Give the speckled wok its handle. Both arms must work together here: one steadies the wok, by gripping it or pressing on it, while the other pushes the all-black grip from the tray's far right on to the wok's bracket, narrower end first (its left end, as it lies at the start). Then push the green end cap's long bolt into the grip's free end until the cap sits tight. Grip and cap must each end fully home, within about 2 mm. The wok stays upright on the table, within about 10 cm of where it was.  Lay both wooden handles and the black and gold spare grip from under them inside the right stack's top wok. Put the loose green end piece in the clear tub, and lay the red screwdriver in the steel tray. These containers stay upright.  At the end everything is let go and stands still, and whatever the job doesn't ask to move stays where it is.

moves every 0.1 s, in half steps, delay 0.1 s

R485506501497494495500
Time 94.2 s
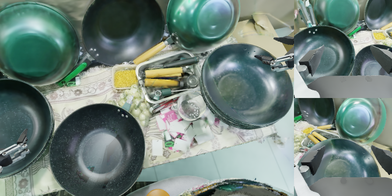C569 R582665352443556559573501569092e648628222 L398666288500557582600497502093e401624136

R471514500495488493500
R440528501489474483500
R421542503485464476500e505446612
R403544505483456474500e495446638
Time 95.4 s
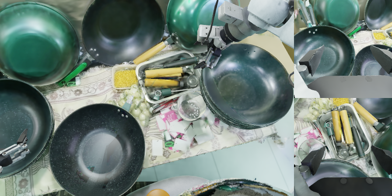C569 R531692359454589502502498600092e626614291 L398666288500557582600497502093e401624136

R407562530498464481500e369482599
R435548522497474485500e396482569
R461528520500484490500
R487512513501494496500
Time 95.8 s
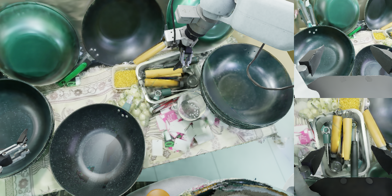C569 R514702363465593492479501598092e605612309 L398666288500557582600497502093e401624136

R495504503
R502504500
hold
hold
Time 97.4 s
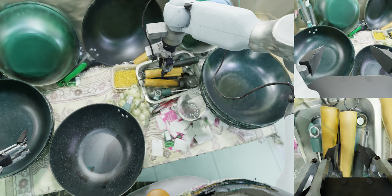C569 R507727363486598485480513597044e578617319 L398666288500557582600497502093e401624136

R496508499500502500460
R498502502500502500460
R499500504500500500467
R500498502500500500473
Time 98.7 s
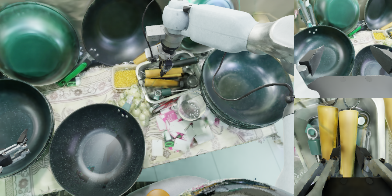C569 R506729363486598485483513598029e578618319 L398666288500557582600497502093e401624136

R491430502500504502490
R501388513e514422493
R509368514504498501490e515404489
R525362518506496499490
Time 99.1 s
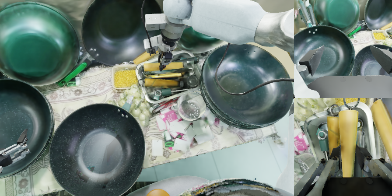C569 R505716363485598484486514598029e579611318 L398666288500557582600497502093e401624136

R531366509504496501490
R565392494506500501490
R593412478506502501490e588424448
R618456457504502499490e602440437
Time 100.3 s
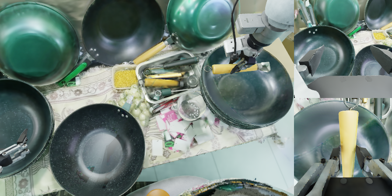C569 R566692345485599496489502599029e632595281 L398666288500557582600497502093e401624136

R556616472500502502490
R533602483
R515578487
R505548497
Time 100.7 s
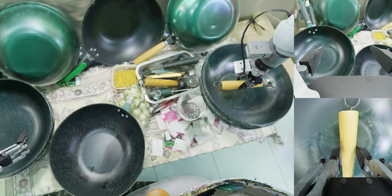C569 R576712340484599497490501599029e637603275 L398666288500557582600497502093e401624136

R503532497
R500514498498500500514
R500504498500500500511
R500500500500500500509
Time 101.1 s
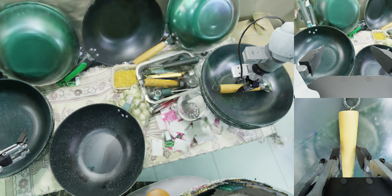C569 R577717340485599496490502599032e636603277 L398666288500557582600497502093e401624136

hold
hold
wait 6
R502482500
R504464501
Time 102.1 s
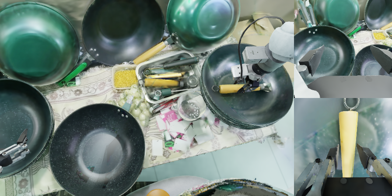C569 R577717340485599496490503599038e636603277 L398666288500557582600497502093e401624136

R474434508505502503513
R440416511507502504513
R409408514511500505510
R396414515512498503500
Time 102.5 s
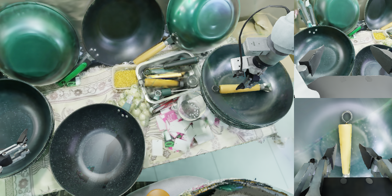C569 R570704341483599499492500600048e636602276 L398666288500557582600497502093e401624136

R386432513512498503500
R380444514514498503500
R377468509512500501500
R373482508512500501500e415424561
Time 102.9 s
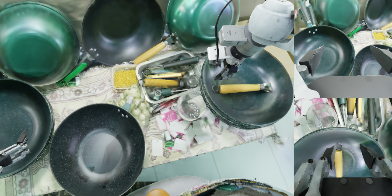C569 R547691344481598508494491599050e628593284 L398666288500557582600497502093e401624136

R374504504512498501500e398420563
R383518508515498499500
R392552504510498500500
R401574504
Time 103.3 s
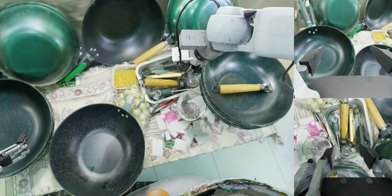C569 R521692346479596517494482598050e608581297 L398666288500557582600497502093e401624136

R421594503502500500500e396516562
R433598507e397516555
R464576504
R479550503
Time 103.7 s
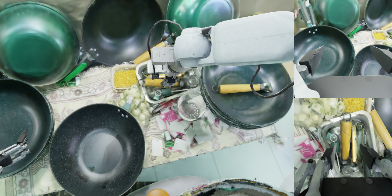C569 R505710347478596519494480598050e590585309 L398666288500557582600497502093e401624136

R488520506e470496507
R493506503e479486501
R503498507
R501498504
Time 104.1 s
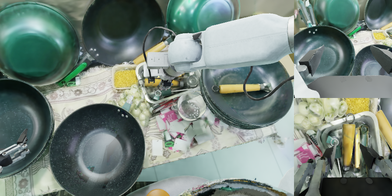C569 R503715347479596518494480598050e584586311 L398666288500557582600497502093e401624136

R500496502
R500496502
hold
hold
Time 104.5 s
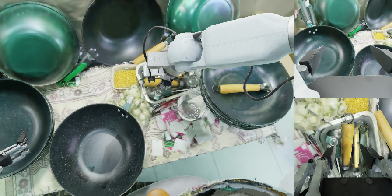C569 R503714347479596519494480598050e584586311 L398666288500557582600497502093e401624136

hold
R497512503
R494524507
R491548510e452506514
R490562516e437510516
R496560516
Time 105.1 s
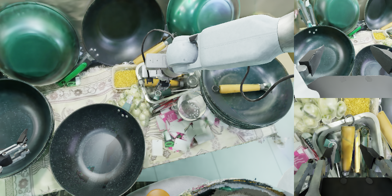C569 R501720349478596519494480598050e579587313 L398666288500557582600497502093e401624136

R497550514
R494534509
R495522505e466500505
R497510503502502500460e471490500
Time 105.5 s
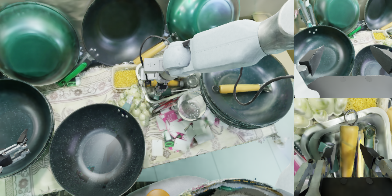C569 R500729351478596518495480598050e573591316 L398666288500557582600497502093e401624136

R501502504502500498460
R502500500500500498460
R500500500500500500468
R500500500500500500468
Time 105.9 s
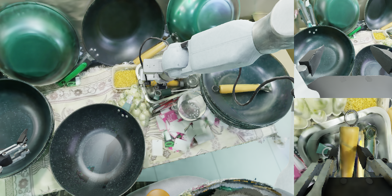C569 R500730351479596519495479598033e569590316 L398666288500557582600497502093e401624136

R500500500500500500468
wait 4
R500486498 L506514491495496495460
R503470497 L513528480490490491460
R507432495 L528556459479482483460
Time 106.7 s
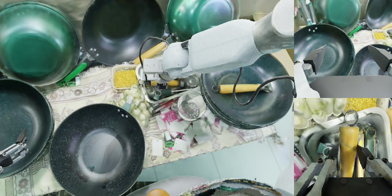C569 R500728351479596519495479598034e570588315 L399668286499558581600495505076e401624136

R512404494498500498490e514418464 L539578443471476475471e490460506
R515378497497498497490e511400449 L547588437465472472483e480452516
R520366501495498495490 L548588435463472473492
R537368498495500495490 L547580437465472472500
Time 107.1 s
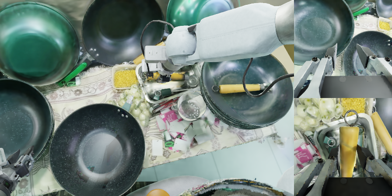C569 R502708349480597516494482598034e574573307 L406684275497575566594480527039e398619138

R548374495497498497490 L545576436465470472500
R584404484495498495490e542424423 L546570432463470471500
R608432475493500494490e544434424 L548564431465472472500
R631470466492500492490 L543554436467472474500
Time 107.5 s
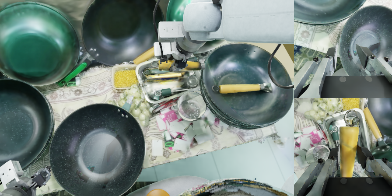C569 R512687348482598512492486599034e581559295 L414697262501588547582472550039e393617144

R634494463491500494490 L538548439467472474500
R632508458491500494490 L526532459478480481500
R630510460491500494490 L514520473486488489500
R626520459491500494490 L505510487493494494500
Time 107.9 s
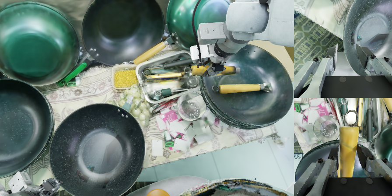C569 R542684340488599506490493599034e596554283 L423707250511595528564472571039e390616149

R626530459491500494490 L501504496
R614556460493500496490
R602576466494500499490
R581602469494502499490
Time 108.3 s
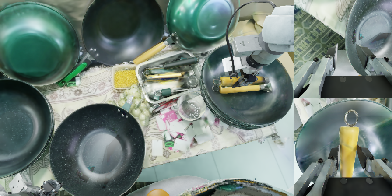C569 R566693333492600501488498599034e606556278 L423708249512596527563472573039e389616150

R563618477e537568543
R537600484e530566542
R515576489
R502546500
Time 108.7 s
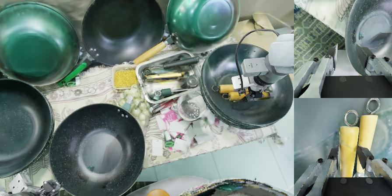C569 R577713329492600499489500599034e612567284 L423708249512596526563472573039e389616150

R502530500
R502514502498500498514
R502506500498500500511
R500500502500500500509
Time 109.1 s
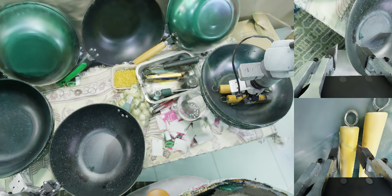C569 R577718329493600499489500599037e612571287 L423708249512596526563472573039e389616150

hold
hold
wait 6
R502480500 L501516504
R502460500 L505532507
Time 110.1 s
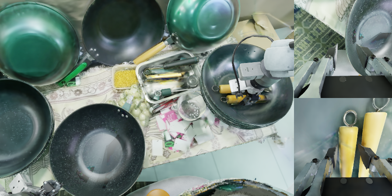C569 R577718329493600499489500599043e612570287 L423708249512596526563472573039e389616150

R472426514503500503494 L505548507
R443402526509500506494 L504554509
R419396541513500507495 L503542507
R405402546512502509500 L500526502
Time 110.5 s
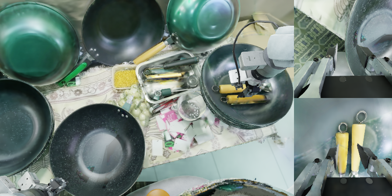C569 R570703333491600502491497599039e611563281 L425717251512596527563472573039e386616156

R389426555514502509500e487492501 L498510502500500502462
R382448561516502510500e480502524 L498504500500500502462
R375482564516502512500 L500500500500500500472
R376506566516502512500 L500500500500500500492
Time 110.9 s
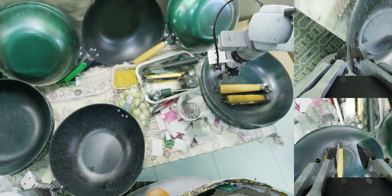C569 R548689344484598513494486599038e607561282 L425720251512596526563472573008e384616159

R393552554510500509500 L498500500500500500494
R408586545507500504500 L498500500500500500494
R434614528 L498500500500500500494
R450620520502500502500
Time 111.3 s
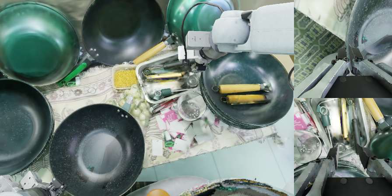C569 R529698354479596521496478597038e597567296 L425720251512596526563472573007e384616159

R471592512
R482558506
R488524508
R495508505
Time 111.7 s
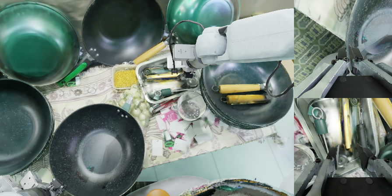C569 R522717357479595522496477597038e588579307 L425720251512596526563472573007e384616159

R495500503
R496498501
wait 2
R493512503500496502500 L505500495498498500494
R491524504498492500500 L508500492496494499494
